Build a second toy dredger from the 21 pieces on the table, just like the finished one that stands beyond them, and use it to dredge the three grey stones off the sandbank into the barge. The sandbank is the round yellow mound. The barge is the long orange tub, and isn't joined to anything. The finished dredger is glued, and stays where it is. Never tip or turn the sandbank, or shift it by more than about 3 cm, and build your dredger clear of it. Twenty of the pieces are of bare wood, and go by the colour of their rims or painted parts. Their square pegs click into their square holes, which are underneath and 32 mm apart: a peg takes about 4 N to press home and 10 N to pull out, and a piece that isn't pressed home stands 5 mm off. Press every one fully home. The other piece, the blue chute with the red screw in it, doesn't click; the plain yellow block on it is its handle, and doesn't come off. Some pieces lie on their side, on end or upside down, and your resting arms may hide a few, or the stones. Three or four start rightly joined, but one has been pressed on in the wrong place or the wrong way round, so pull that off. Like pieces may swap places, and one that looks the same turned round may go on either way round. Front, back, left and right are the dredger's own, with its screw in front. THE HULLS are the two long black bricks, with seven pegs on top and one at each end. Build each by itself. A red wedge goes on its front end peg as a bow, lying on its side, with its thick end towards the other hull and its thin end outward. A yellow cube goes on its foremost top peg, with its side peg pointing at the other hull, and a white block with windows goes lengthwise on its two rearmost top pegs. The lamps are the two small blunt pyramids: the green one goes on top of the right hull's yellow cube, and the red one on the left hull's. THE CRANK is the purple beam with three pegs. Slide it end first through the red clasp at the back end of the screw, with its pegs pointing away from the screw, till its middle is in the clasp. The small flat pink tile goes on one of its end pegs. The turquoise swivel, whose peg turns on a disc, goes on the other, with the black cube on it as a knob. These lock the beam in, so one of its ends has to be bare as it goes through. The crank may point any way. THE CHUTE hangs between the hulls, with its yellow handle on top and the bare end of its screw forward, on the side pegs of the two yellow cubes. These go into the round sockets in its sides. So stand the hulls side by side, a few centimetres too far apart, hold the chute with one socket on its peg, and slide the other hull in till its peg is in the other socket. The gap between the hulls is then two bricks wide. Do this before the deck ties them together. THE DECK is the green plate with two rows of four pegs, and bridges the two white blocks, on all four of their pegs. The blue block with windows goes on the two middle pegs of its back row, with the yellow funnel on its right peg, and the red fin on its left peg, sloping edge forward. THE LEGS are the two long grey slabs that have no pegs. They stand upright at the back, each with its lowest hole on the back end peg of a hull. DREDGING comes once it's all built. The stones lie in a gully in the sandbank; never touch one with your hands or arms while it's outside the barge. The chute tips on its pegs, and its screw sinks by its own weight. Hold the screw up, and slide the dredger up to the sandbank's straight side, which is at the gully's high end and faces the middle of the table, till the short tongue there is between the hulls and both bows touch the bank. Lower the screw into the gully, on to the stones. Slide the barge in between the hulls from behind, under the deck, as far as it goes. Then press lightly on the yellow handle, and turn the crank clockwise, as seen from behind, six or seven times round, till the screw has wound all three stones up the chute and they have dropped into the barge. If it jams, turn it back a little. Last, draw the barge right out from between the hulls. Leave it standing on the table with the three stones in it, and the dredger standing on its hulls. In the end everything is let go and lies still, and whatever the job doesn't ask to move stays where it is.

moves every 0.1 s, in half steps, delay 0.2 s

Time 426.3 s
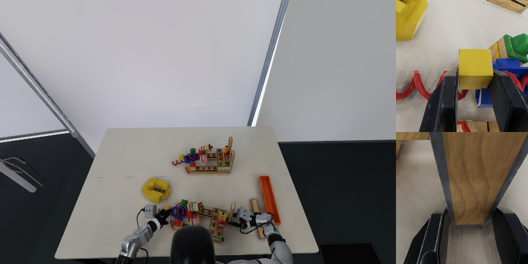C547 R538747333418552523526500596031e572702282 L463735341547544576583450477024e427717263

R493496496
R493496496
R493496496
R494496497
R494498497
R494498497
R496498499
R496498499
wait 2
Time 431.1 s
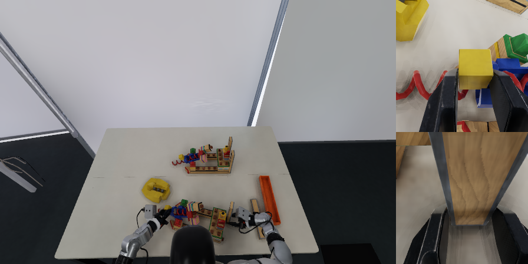C547 R536746333417552520524501597031e572702282 L463734341547544577584450478024e427717263

R490494504
R492494503
R492494503
R492494503
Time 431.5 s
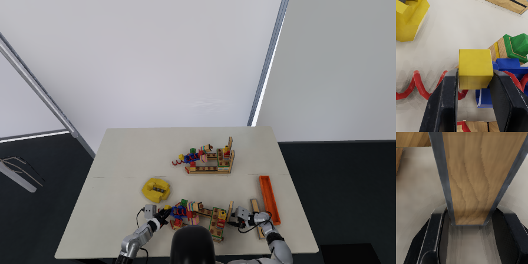C547 R536746333418553521525501597031e572701282 L463734341547544577584450478024e427717263

R492494503
R492494503
R492494503
R492494503
R493494504
R492494503
R492494503
R492494503
R492494503
R499496501503496503490
R504498501
R507498501
R511498500
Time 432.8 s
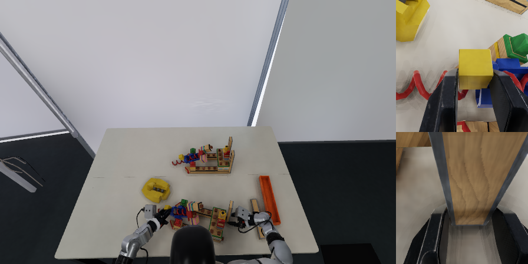C547 R536746333417552521525501597031e572701282 L463734341547544577584450478024e427717263

R517498500
R514498503
R510498507
R507498507
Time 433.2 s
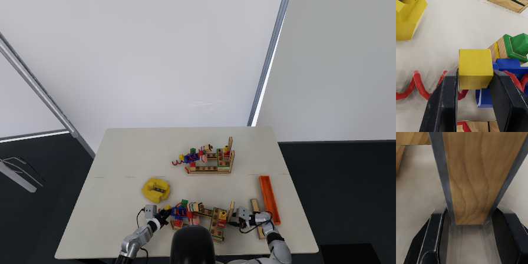C547 R537747333417551520523500597031e572702283 L463735341548544576583450477024e427717263

R506498506
R504498504
R506498503
R506498503
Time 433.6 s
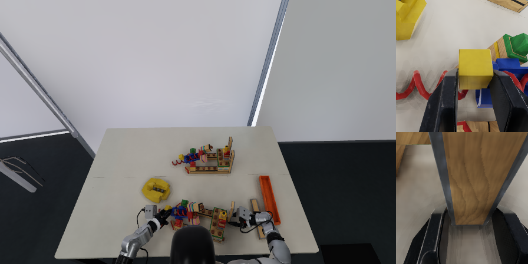C547 R537747333416551519523500597031e571703283 L463735341548544576583450477024e427717263

R506498503
R506498503
R504498501
R504500501
R504500501
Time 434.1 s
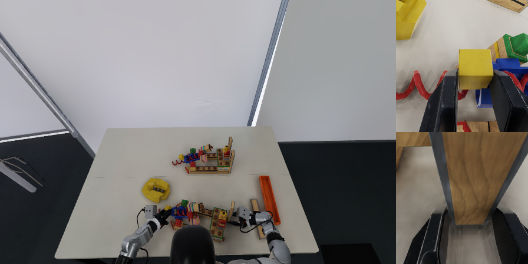C547 R537746334416551520523500597031e571703283 L463735341548544576583450477024e427717263

hold
hold
hold
hold
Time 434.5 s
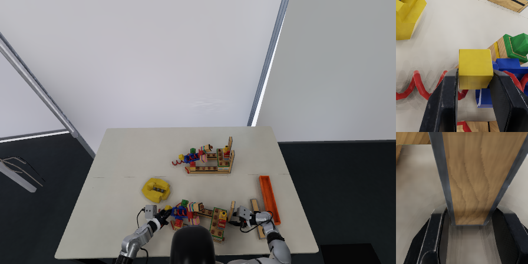C547 R537746334417551521524500597031e571703283 L463735341548544576583450477024e427717263

hold
R499500499
hold
R496500499
R493500499
R492500500
R492500500
R490500501
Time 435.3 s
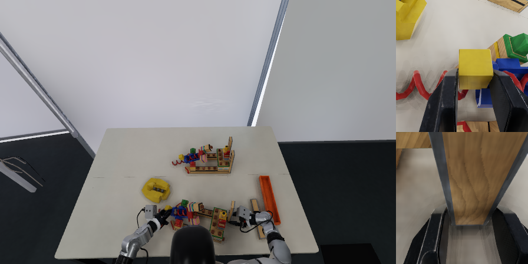C547 R537746334417551521524500597031e572702283 L463735341548544576583450477024e427717263

R489498500
R486498500
R486498500
R489500500
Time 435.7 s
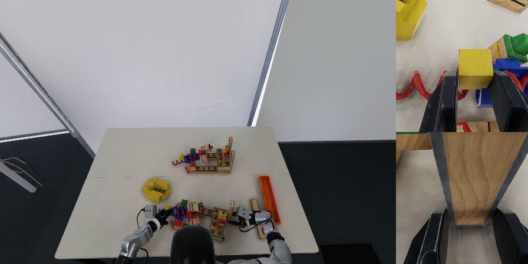C547 R537746334417552521525500597031e572702283 L463735341547544576583450477024e427717263

R490500499
R490500499
R490500499
R490500499
R490500499
R491500497
R493500499
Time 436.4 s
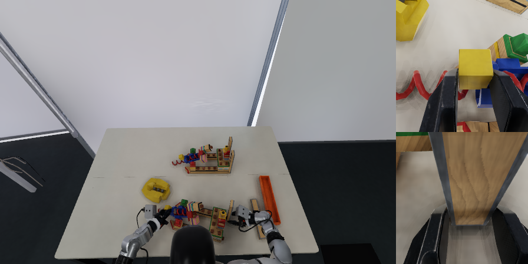C547 R536746334417552521525500597031e572702283 L463734341547544577584450478024e427717263

R493500499 L504500499
R496500499 L504500499
R496498499 L504500499
R496498499 L504500499
R496500499 L504500499
R496500499 L504500499
R496500499
R496498499
R496500499
R496500499
R496502499
R496504499
R497506500
R497508500
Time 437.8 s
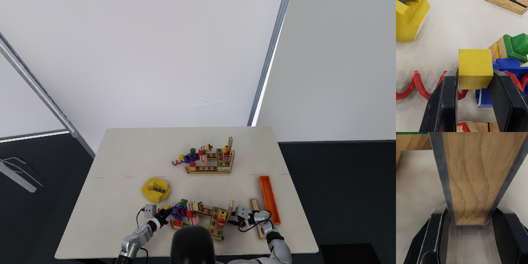C547 R536746334417552521524500597031e572702283 L463734341546544577584450478024e427717263

R504506501
R506508503
R504506501
R503506500
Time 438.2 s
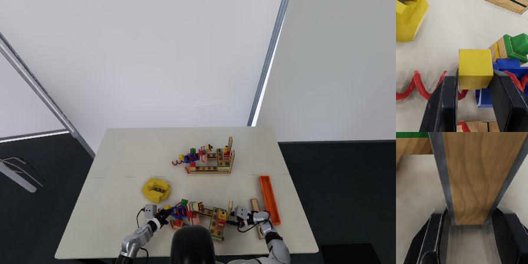C547 R535746334416550520523499597031e571703283 L463734341547544577584450478024e427717263

R503504500
R503504500
R503504500
R503504500
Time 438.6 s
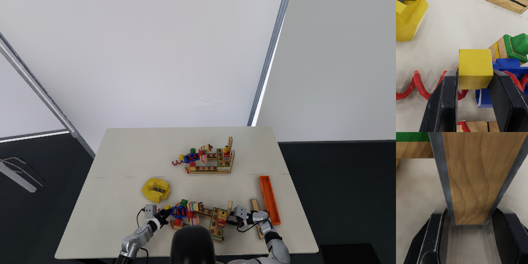C547 R534746335416550520523499597031e571703284 L463734341547544577584450478024e427717263

R503504500
R504504499
R504504499
R503504500
R503504500
R503504500
R503504497
R503502500
R503502500
R503504497
R503504497
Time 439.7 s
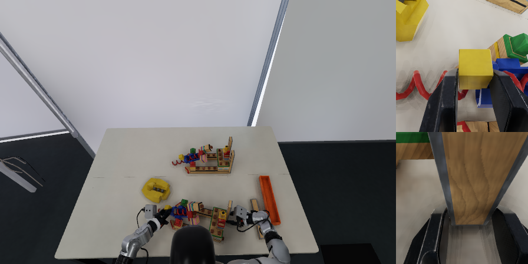C547 R534746335416551521523499597031e571703284 L463734341547544577584450478024e427717263

R489498500500496503490 L510502493497504497490
R475492500501494507490 L521506487496508496490
R463488497501490510490 L530508481494512494490
R453484496503488511490 L541510476493516493490
R458486498504490516490 L539510477494514492490
R460486495504490518490 L538508478494516492490
R476490496504494513490 L527504484496512496490
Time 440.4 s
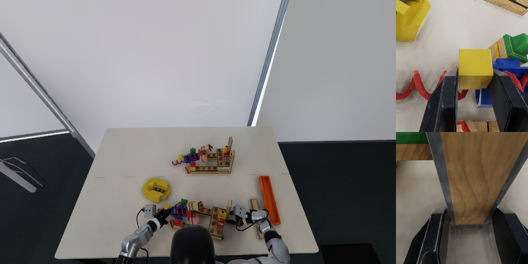C547 R533747335417552520523500597031e571703284 L462734341546544577584450479024e427717263

R486494497501498507490 L518502490497508497490
R494496497500498503490 L511500494499506499490
R494496497 L511500494
R497500497500500500490 L507500496500504500490
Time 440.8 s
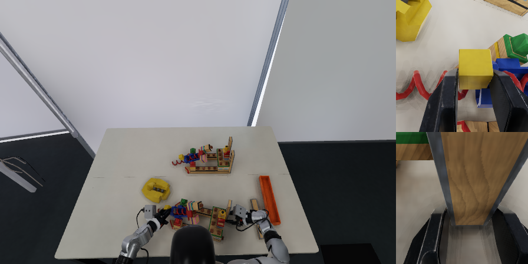C547 R533747335416551520523499597031e571704284 L462734341545544577584450479024e427717262

R504500499 L504502499
R507502499499502499490 L501502499499502501490
R514504500499504496490 L497502500500500503490
R518506498497504494490 L492502503
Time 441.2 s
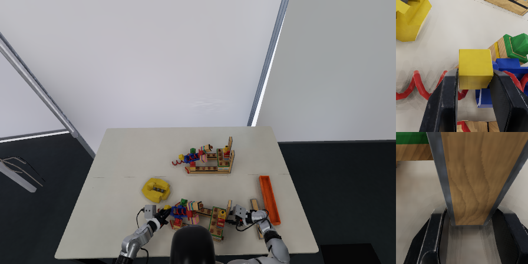C547 R533747335416551520523499597031e571703284 L462734341546544577584450479024e427717263

R520506500497504494490 L492502503501498504490
R518506498497504494490 L492502503
R517506500497504494490 L492502503
R517506500499504496490 L492502503
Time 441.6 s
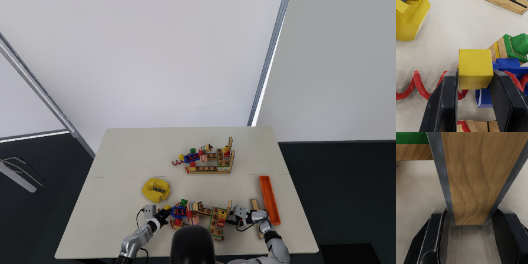C547 R533747335417551520523499597031e571703284 L463735341546544577584450478024e427717262

R517506500499504496490 L490502504
R517506500499504496490 L492502503
R514506500499504496490 L490502504
R511504500 L490502504
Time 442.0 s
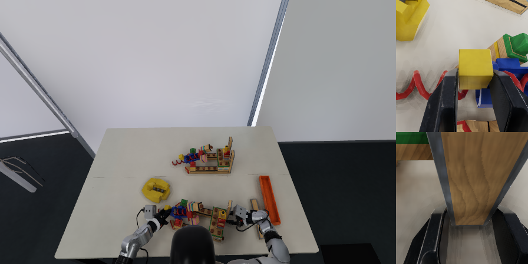C547 R534747335417551520523499597031e571703284 L463734341547544577584450478024e427717262

R511504500 L492500506
R508504500 L493500504
R508504500 L493502504
R507504501 L493502504
R507504501 L493500504
R507502501 L494500503
R506502500 L494500503
R506502500 L494500503
R506502500 L496500501
R506502500 L496500501
R507502501 L496500501
R506502500 L496500501
R506502500 L496500501
R506502500 L496500501
R506502500
R507502501
R506502500
R506502500
R503500500 L503500500499502499490
R501498501500500500490 L508498497
R501498501500500500520 L508498497
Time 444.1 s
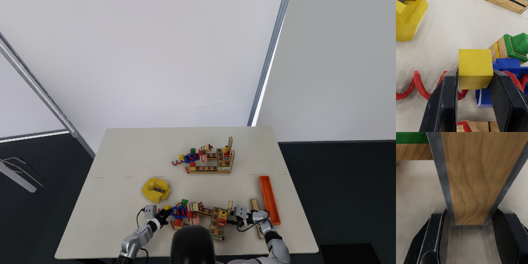C547 R534747335417551521523499597031e571703284 L463734341547544577584450477024e427717263

R501498501500500500520 L508498497
R494494500503498503513 L508498497
R486492500504496504500 L508498497
R484492502504494504500 L507498496
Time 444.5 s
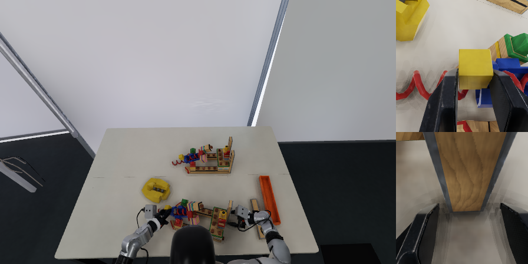C547 R537748335419555521526500597049e571703284 L463734341546544577584450478024e427717263

R483490500504494504500 L508498497
R486492500504496504500 L506500497
R511482494503498503507 L506500497
R537474488501498501507 L506500497
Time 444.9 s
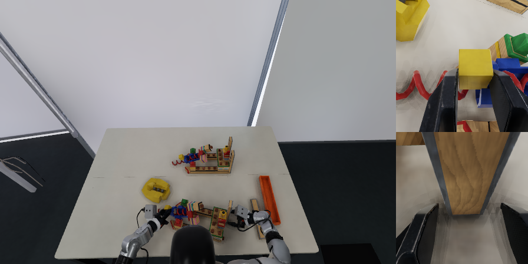C547 R536747335418554521525499597049e571702283 L463734341546544577584451478024e427717263

R564462492510492487500 L506500497
R576460499520484472500 L504500499
R574472516529474453500 L504500499
R564488532536466440500 L504500499
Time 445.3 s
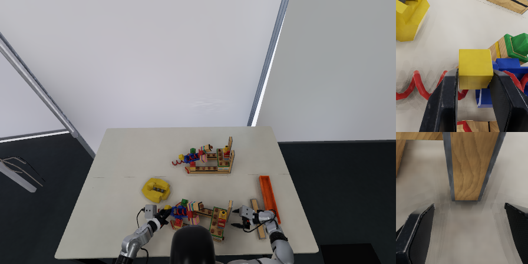C547 R543743334420556520521495598056e573700283 L463734341546544577584451478024e427717263

R557502545538462433500 L504500499
R557512545536462429500
R556516543532462428500
R555516538528462426500
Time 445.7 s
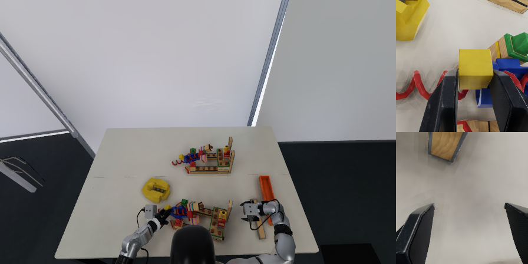C547 R552739340439576521494469595056e573695287 L463734341546545577584451478024e427717263

R555510535525460426500
R555506529522456426500
R552502518522450429500
R550500510521446433500
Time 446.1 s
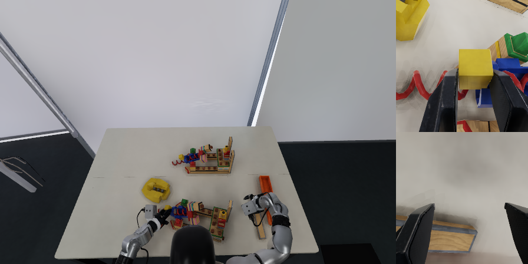C547 R560740347470592526456462582056e571692292 L463734341546545577584451478024e427717263

R540500503524440442500
R531502500522436449500
R525504494521432456500
R521506490519432460500
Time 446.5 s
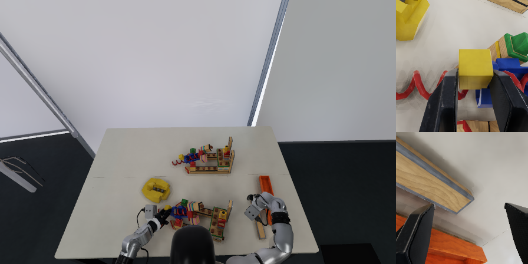C547 R567740349495594535420475555056e571688292 L463734341546545577584451478024e427717263

R517508491517436466500
R513506496515442470500
R508504500514450474500
R510502499513458479500
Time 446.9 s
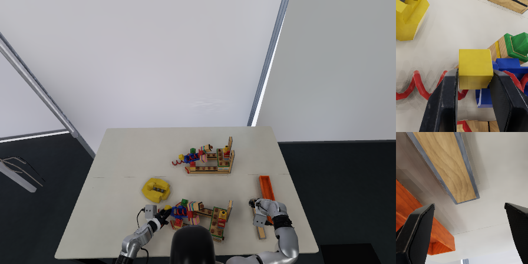C547 R570741346498590544402489517056e573685288 L463734341546545577584450478024e427717263

R504502501507476487500
R506500503504490493500
R506500503
hold
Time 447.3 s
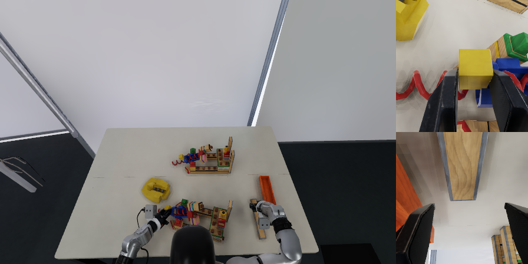C547 R571742346497587549400499495056e574684285 L463734341546544577584450478024e427717263

R506500500
R504500501
hold
R504500499
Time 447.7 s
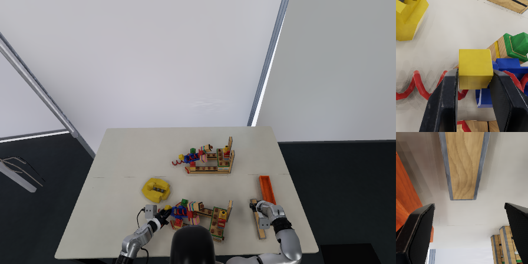C547 R571742346497587549400499494056e574684285 L463734341546544577584450478024e427717263

hold
hold
hold
hold
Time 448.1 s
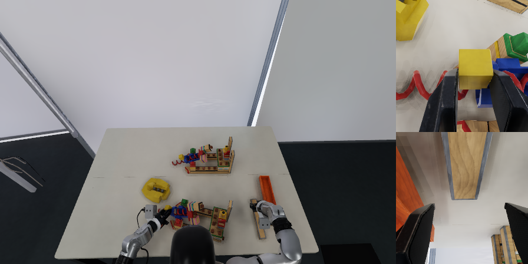C547 R572742346497587549400500494056e574684286 L463734341546544577584450478024e427717263

R503518511
R504536521
R507544527
R510538527
R507530521
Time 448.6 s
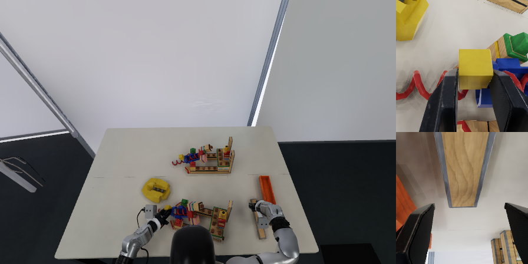C547 R571746348496587549400499494056e573687288 L463734341546544577584450478024e427717263

R507524518
R504514510
R501504507
R499500501500500500463
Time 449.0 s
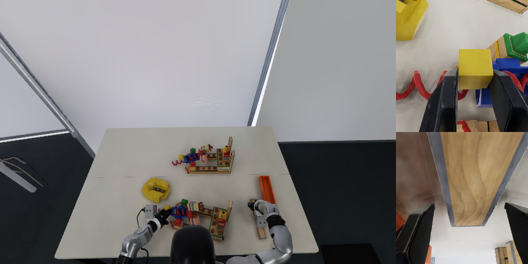C547 R572752351497587549400500495056e571691291 L463734341546544577584450478024e427717263

R497500503500500500463
R497500503500500500476
R497500503500500500489
R496500501500500500489
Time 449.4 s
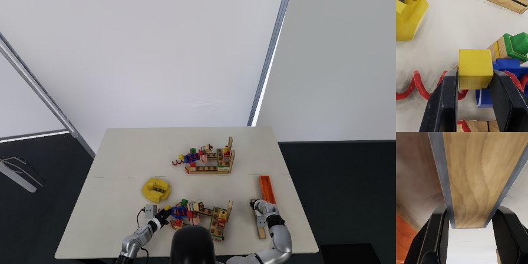C547 R572752351497587549400500495031e571692292 L463734341546544577584450478024e427717263

R496500501500500500489
R496478501
R499456501
R481452485496508518490
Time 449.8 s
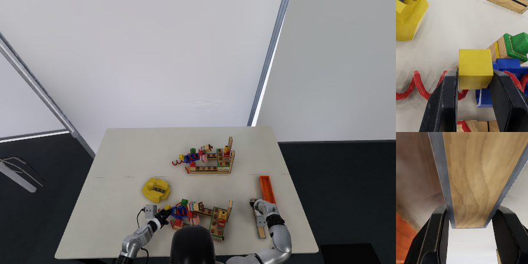C547 R572752352498587549400501495031e571691291 L463734341546544577584450478024e427717263

R467458468492516537490
R446476452488522552490
R433490443485524558490
R426494444484528562490
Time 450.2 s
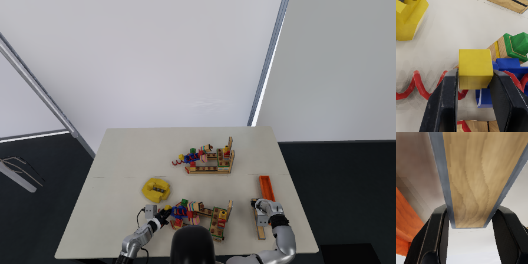C547 R570745348491588546401489501031e573687289 L463734341546544577584450478024e427717263

R423488450484530565490
R423480458484534568490
R426476458481538568490
R430472462477540569490
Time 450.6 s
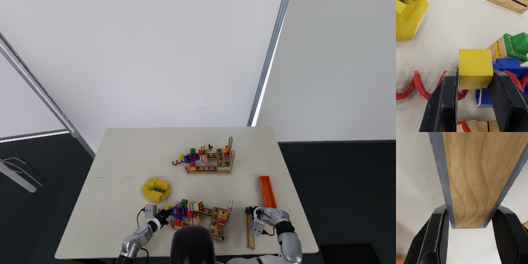C547 R559745337468586539412458522031e575685283 L463734341546544577584450478024e427717263

R436470465472542568490
R445474465467542565490
R450480459459542561490
R457484461454542558490
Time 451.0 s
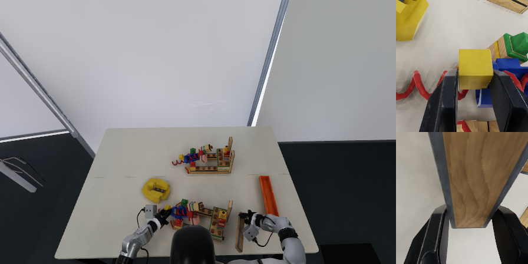C547 R549741330446575537442434549031e576684279 L463734341546544577584450478024e427717263

R466486461450542554490
R473492462445540550490
R478496462442536547490
R480502466440534544490
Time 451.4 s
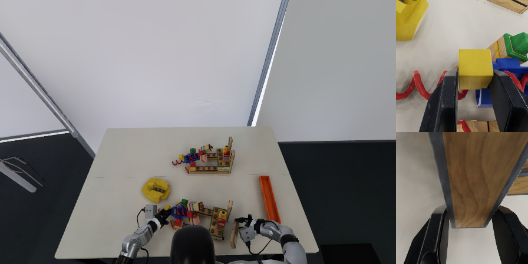C547 R543739323432565533479439577031e576683277 L463734341546544577584450478024e427717263

R480508466437534542490
R480516472439530536490
R480520475444528532490
R476524485452522526490
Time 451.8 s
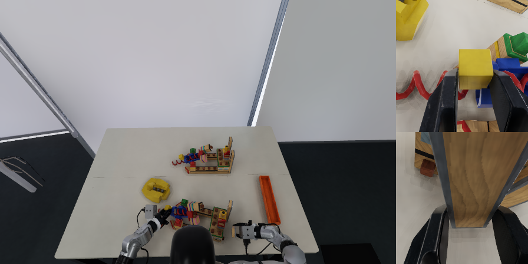C547 R540740319423559526504464593031e577685276 L463734341546544577584450478024e427717263

R473526490459518522490
R482520493475510512490
R494508494487506504490
R500502494494502503490
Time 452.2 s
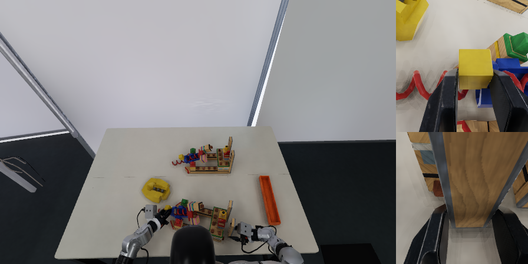C547 R535744317417552520521496598031e576689276 L463734341546544577584450478024e427717263

R501500496
hold
hold
hold
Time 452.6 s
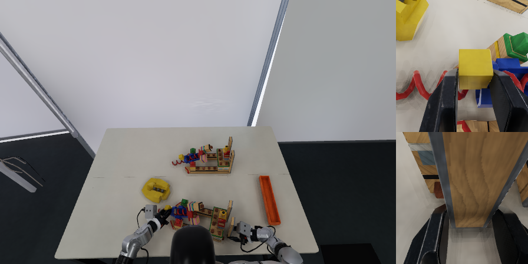C547 R535745317416551519522499598031e576690277 L463734341546544577584450478024e427717263

hold
hold
hold
hold
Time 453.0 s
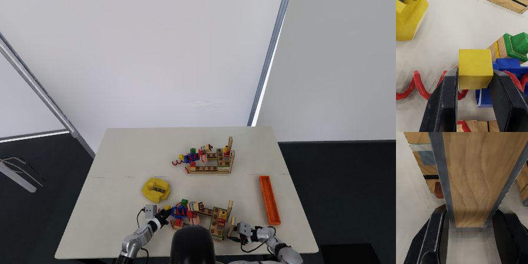C547 R535745316416551520523500597031e576690276 L463734341546544577584450478024e427717263

R496502490
R491502483501502499490
R491502483
R490500485
R490502487
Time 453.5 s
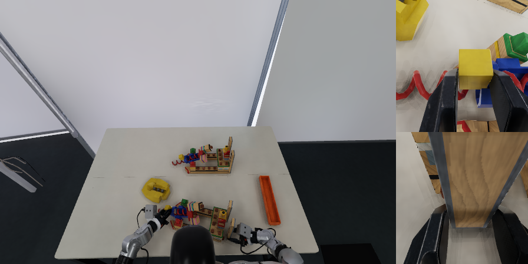C547 R534745315416551520524500597031e577690276 L463734341546544577584450478024e427717263

R490502485503498500490
R490504485
R489504483
R491502489
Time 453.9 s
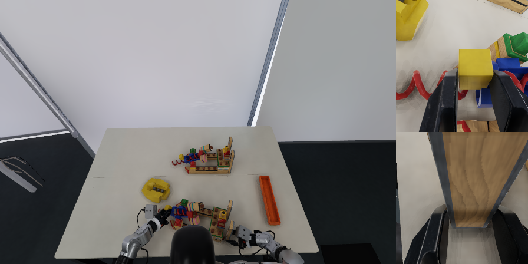C547 R533745313416550522524499597031e577689275 L463734341546544577584450478024e427717263

R494500492
R499500496
R499502496
R499502496
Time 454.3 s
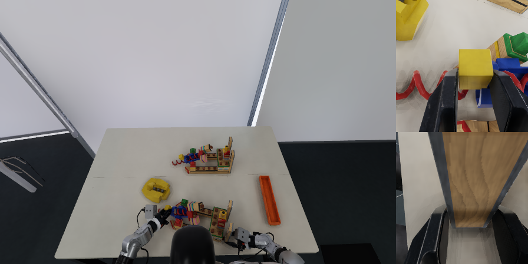C547 R532745311416550522524498597031e577689275 L463734341546544577584450478024e427717263

R499502496
hold
hold
hold
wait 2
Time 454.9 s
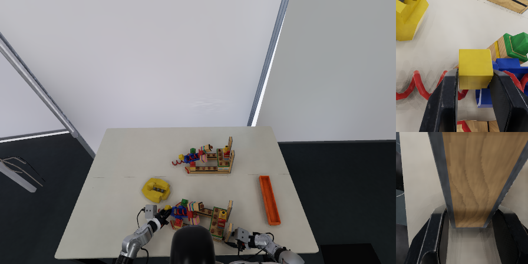C547 R532745311416550521524498597031e577689275 L463734341546544577584450478024e427717263

R499500501
R496502501
R496502501
R493502504
R492502503
R492502503
R493504501
